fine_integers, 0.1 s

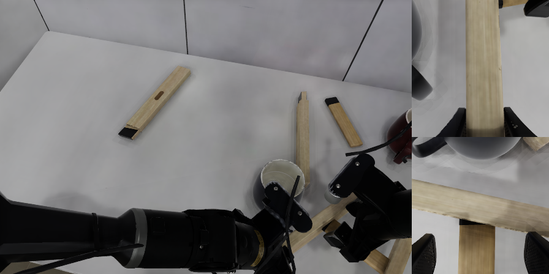R 262 -200 94, 15 29 -94, 87 -50 -2, 62. L 202 -109 66, 28 -47 -84, -67 -72 17, 22. Camera 30 -29 625, 54 14 -83, 25 -97 0
26225,-19968,9414,-25382,-14629,-4180,6172,20169,-10924,6602,25448,-9338,6299,2166

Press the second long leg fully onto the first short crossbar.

27919,-19851,12353,-25746,-14362,-4342,5628,20236,-10804,6661,25529,-9190,6299,0
